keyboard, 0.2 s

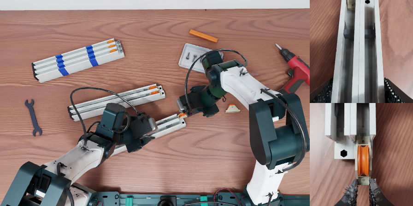R 92 859 278, -47 86 -20, -38 1 93, 13. L -54 858 208, 66 70 26, 36 0 -93, 42. Camera 900, -4 94 34, 100 4 0

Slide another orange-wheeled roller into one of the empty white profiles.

R> a5 f1 s2 x13 L> x42
